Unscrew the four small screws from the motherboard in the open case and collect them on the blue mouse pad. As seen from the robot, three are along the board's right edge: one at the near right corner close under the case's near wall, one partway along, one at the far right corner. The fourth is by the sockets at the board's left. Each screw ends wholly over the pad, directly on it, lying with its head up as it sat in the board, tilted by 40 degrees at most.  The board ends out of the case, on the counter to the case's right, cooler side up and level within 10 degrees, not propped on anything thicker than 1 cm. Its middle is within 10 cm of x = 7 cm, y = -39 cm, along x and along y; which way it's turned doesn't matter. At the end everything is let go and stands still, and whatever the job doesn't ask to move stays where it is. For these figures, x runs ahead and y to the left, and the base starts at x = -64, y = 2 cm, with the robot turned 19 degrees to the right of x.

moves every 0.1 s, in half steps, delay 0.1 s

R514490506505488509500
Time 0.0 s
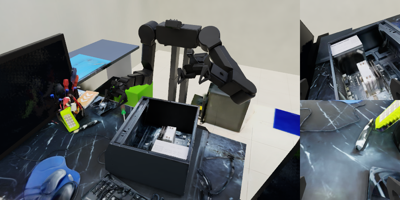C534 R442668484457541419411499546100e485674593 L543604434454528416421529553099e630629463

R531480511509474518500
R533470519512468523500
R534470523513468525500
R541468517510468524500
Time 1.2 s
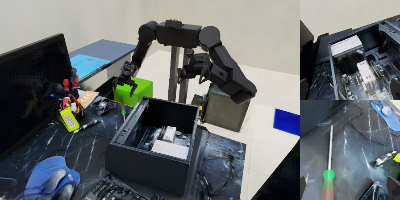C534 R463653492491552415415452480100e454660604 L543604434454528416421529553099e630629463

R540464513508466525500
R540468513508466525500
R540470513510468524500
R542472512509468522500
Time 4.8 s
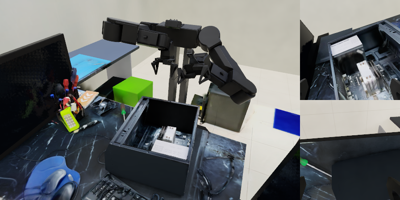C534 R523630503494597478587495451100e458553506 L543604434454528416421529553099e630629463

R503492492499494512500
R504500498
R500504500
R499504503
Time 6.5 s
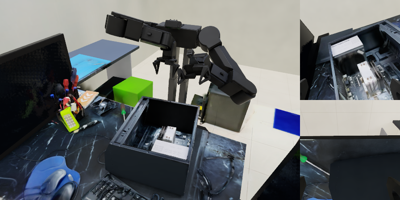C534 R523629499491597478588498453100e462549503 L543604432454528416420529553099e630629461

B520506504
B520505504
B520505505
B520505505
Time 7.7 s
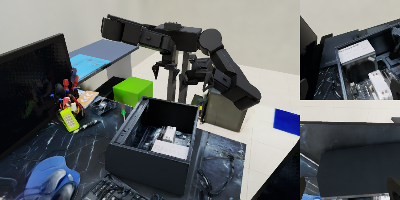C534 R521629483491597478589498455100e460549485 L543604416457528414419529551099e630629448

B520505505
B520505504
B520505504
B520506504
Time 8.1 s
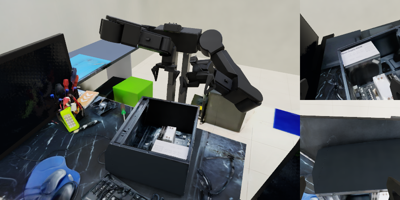C534 R521629478492597478590498456100e460549480 L544604411457528414419529550099e629629444

B520506504
B520506504
B520505504
B520505505
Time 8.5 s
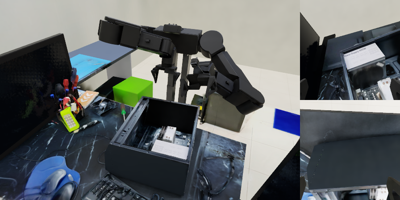C534 R521629473492597478590498457100e459549473 L544604406458528414418529549099e629629439

B520505505
B520505505
B520505504
B520505504
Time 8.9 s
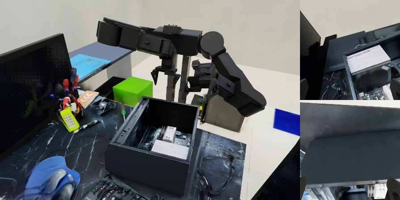C534 R520629467492597478591498458100e459549467 L544604401459528413418529548099e629629435

B520505504
B520506504
B520506504
B520506505
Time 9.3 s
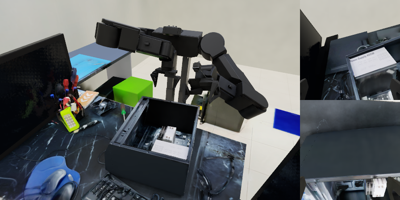C534 R520629462492597478591498458100e459549462 L544604396460528413417529548099e629629431

B520505505
B520505505
B520505504
B520505504
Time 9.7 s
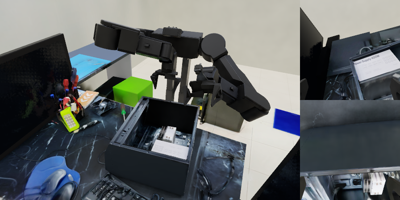C534 R520629457492597478591498459100e458549457 L545604391461528413417529547099e629629427

B520505504
B520505504
B520505505
B520506505
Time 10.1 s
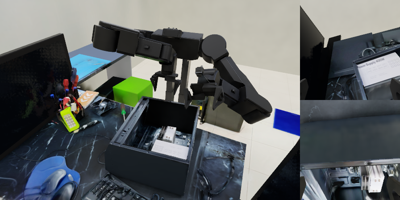C534 R520629452493597477592498460100e458549451 L545604386461528412416529546099e629629422

B520506504
B520506504
B520505504
B520505504
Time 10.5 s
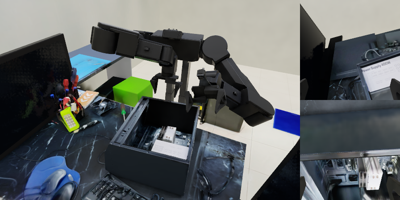C534 R520629447493597477592498461100e458549445 L546604381462528412416529546099e630629418

B520505505
B520505505
B520505505
B520505504
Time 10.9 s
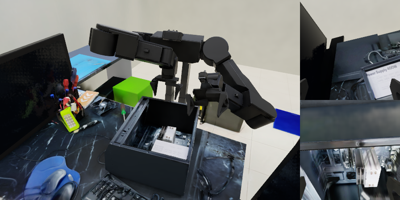C534 R519629441493597477592498462100e458549438 L546604375463528412416529545099e630629413

B520505504
B520505504
B520505504
B520506504
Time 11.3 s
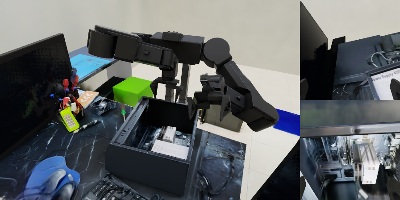C534 R519629436493597477593498462100e458549433 L547604371464528411415529544099e630629410

B520506504
B520506505
B520505505
B520505505
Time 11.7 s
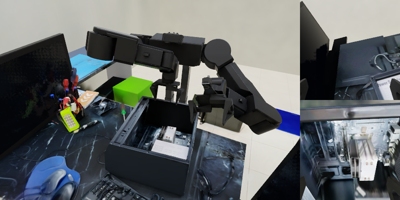C534 R519629431493597477593498463100e458549428 L547604366464528411415529543099e630629405

B520505504
B520505504
B520505504
B520505504
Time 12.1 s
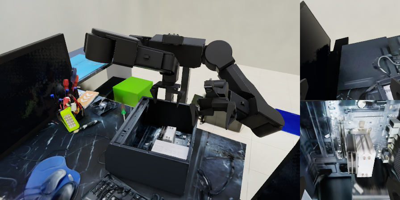C534 R519629426494597477593498464100e458549422 L548604361465528411414529543099e630629401

B520505505
B520505505
B520505505
B520505504
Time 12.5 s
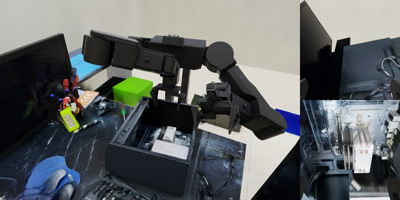C534 R520629421494597477594498465100e458549416 L549604356466528410414529542099e631629397

B520505504
B520506504
B520506504
B520506504
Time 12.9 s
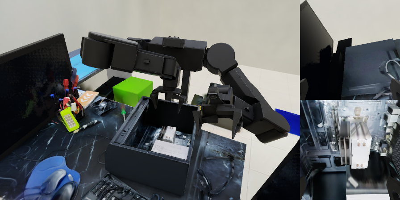C534 R520629415494597477594498466100e459549410 L549604350467528410414529541099e631629392

B520505505
B520505504
B520505504
B520505504
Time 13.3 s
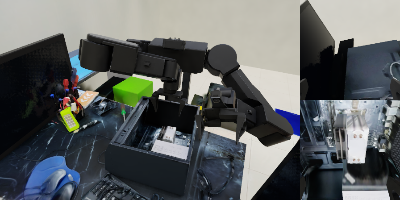C534 R520629410494597477594498466100e459549404 L550604346467528410413529540099e632629388

B520505505
B515504503
B510503502
B506502501
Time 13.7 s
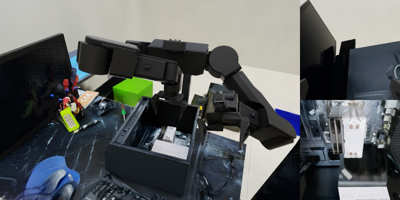C534 R520629405494597477594498467100e459549400 L551604341468528410413529540099e632629384

hold
hold
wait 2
R501532502
R499560504
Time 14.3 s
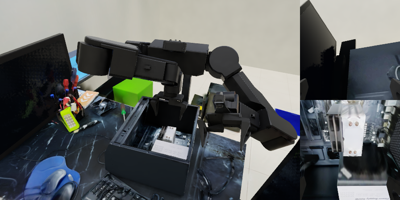C534 R520632404494597476594497466100e459553397 L551604341468528410413529540099e632629384

R501574515
R501572516e522550476
R503572514e523548480
R497568518501494504500
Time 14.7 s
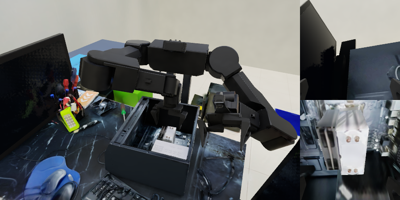C534 R520645404494597476594497465100e461563393 L551604341468528410413529540099e632629384

R502568518503496501493
R502564512502496499493
R501540508
R501532504500500500495e511520494
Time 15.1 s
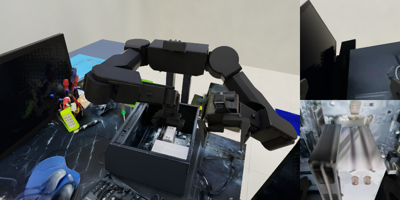C534 R520657408495597478595498467092e462573391 L551604341468528410413529540099e632629384

R500532494498500501495e511518494
R499526498
R504512501500500500460
R504502499498498501460
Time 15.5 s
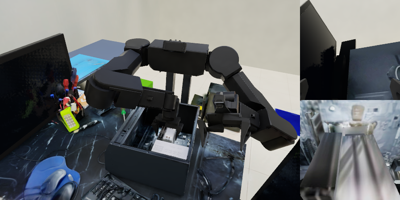C534 R520661407494597478594498467072e463577390 L551604341468528410413529540099e632629384

R503500497498498501460
R500500500500500500500 B500500500
R500500500
hold
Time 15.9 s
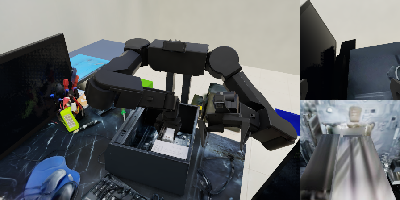C534 R521661407495597478594497466067e463577390 L551604341468528410413529540099e632629384

R499500498498500501514
R506490494498498501460
R511480490497496503460
R510474492496496501460
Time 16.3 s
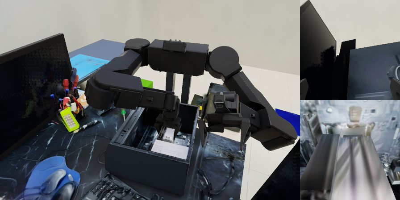C534 R521661407494597479594499466067e464576390 L551604341468528410413529540099e632629384

R506470494
R501462497495498497490
R496454501493498498490
R496466501493496498490
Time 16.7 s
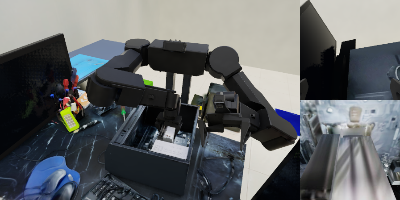C534 R520657407493597478594499467067e465573390 L551604341468528410413529540099e632629384

R500480500
R501486497
R503486495
R503486495
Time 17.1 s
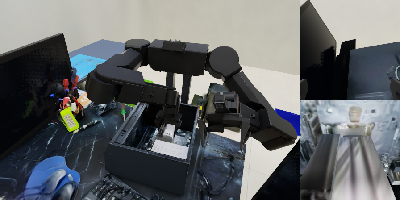C534 R521656408494597477595499468067e465571390 L551604341468528410413529540099e632629384

R501488496
R499492496
R499496498
hold
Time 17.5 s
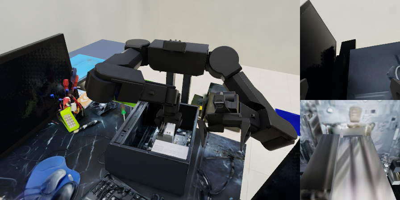C534 R521655408494597477595498468067e464568391 L551604341468528410413529540099e632629384

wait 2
R483458506
R465416514
R461388511
R469392508
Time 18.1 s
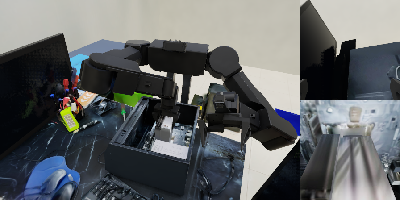C534 R515641409493597477594499467067e460557396 L551604341468528409413529540099e632629384

R485394507
R492390503
R494392494
R491398490
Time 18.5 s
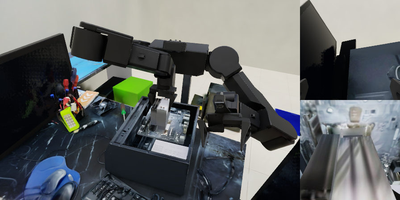C534 R512619413493597478596500471067e453537409 L551604341468528409413529540099e632629384

R469422483497508497490
R449440479499512496490
R430472481499512496490
R431488483499510496490
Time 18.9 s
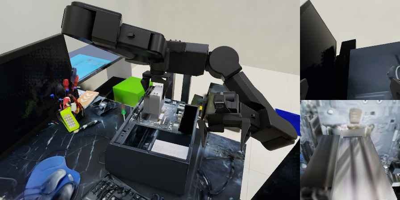C534 R501607412493597477595499467066e440531422 L551604341468528409413529540099e632629384

R430500485501508497490
R429506490503508497490
R427506490503508497490
R427504490503508497490
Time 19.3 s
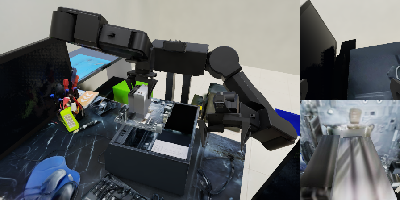C534 R488607411492597478594500466066e428535429 L551604341468528409413529540099e632629384

R457504491501508497490
R458504488501510496490
R442502485501506497490
R425504483503512495490
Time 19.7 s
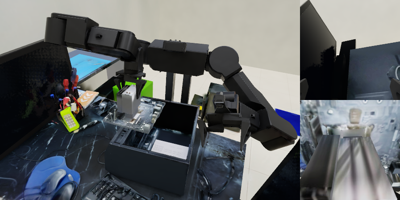C534 R477607410491597477594500465066e419540438 L551604341468528409413529540099e632629384

R455504485503512495490
R453484492496506501490
R444500497506504498490
R418498493499510503490
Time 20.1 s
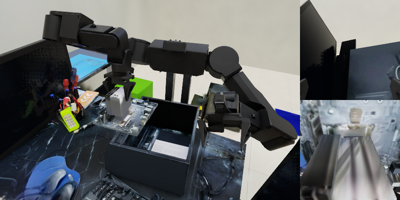C534 R465607406492597478592498461066e413541449 L551604341468528409413529540099e632629384

R454502509504506499490
R456508506
R442504498504502499490e494484565
R417502498500512500490e499474587
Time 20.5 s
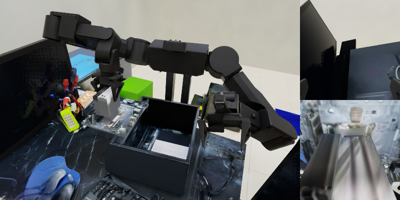C534 R455607405493597476592497462066e409542460 L551604341468528409413529539099e632629384

R442502509506512500490
R440502490501510502490
R436500490502506499490
R409498486498516501490
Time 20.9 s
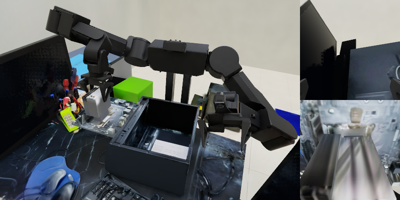C534 R442607407492598480591499459066e408540473 L551604341468528409413529539099e632629384

R440498490499514498490
R439500488500512500490e483530520
R430498487500506500490e479540526
R413506486498514494490
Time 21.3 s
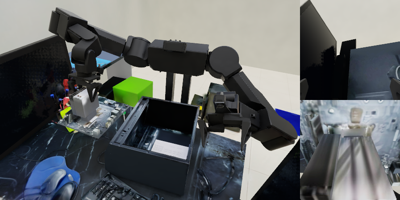C534 R433607406491597479591499458066e406543479 L551604341468528409413529540099e632629384

R417524491503514497490
R422532488500512500490
R444524491500510500490e483542506
R463546497502510499490e479552494
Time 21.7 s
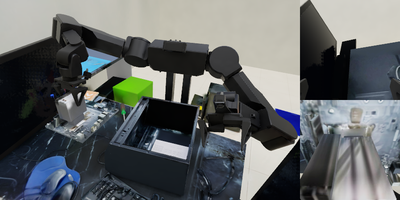C534 R420611405490597480588499453066e402551483 L551604341468528409413529540099e632629384

R484568495
R487570498
R491568499
R496572499e486546482
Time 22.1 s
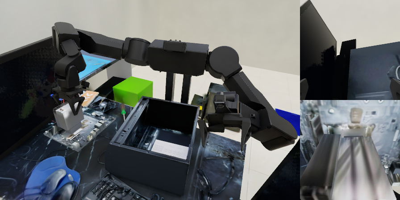C534 R418624403490597478588498452066e399559482 L551604341468528409413529540099e632629384

R499580504e485554480
R497556503
R496548501
R495554491
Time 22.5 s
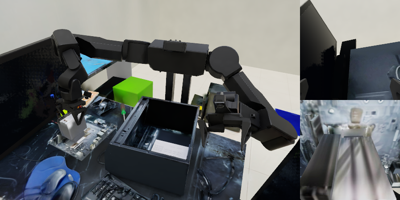C534 R418636404491597478588498452066e397566479 L551604341468528409413529540099e632629384

R499578503
R500558506508500499490e494530481
R496550499e494530481
R494558487
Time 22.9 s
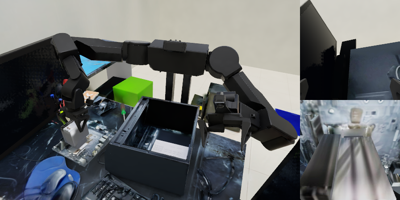C534 R419647405492598480588498452066e396571476 L551604341468528409413529540099e632629384

R492576496
R498556501
R503540497
R503536489
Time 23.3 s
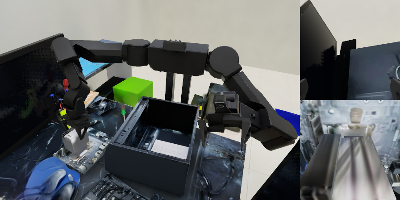C534 R417657405491597479587498451066e396575474 L551604341468528409413529540099e632629384

R502538493
R503532497
R502520493
R502516493
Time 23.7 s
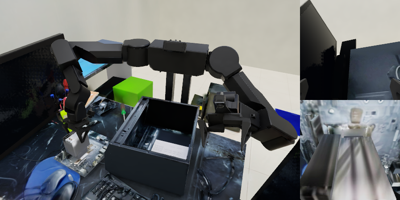C534 R417662405491598480587498451066e396576472 L551604341468528409413529540099e632629384

R504512492503498501521
R504510494503498501521
R505510496502498499520
R504516505
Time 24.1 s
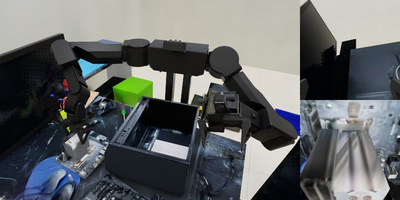C534 R417661403491597478587497451086e396576471 L551604341468528409413529540099e632629384

R502518508506500500500
R502516506
R504512505
R502480506
